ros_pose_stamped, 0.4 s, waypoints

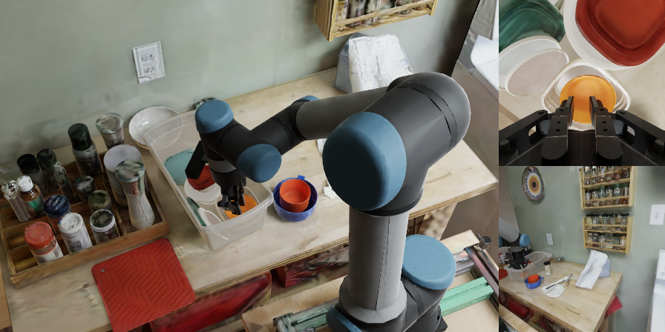R 354 242 68, -10 -13 -99, 78 -63 0, 21. Camera -400 508 1201, 58 -23 -78, -36 -93 0
pose: {position: {x: 0.3538, y: 0.2424, z: 0.0681}, orientation: {x: 0.900, y: 0.429, z: -0.071, w: 0.036}}
gripper: {position: 0.0206}

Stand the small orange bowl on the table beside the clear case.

pose: {position: {x: 0.3470, y: 0.2484, z: 0.0533}, orientation: {x: 0.898, y: 0.428, z: -0.099, w: -0.022}}
